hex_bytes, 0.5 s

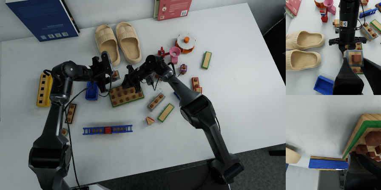R -83 898 320, -62 75 -23, 32 -2 -95, 13. L -120 746 311, 55 79 27, 29 12 -95, 31. Camera 930, 0 96 29, 100 0 0

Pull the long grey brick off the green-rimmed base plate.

7817D67BB8337947EAFFF7DC8108217EF7EB7F7D40
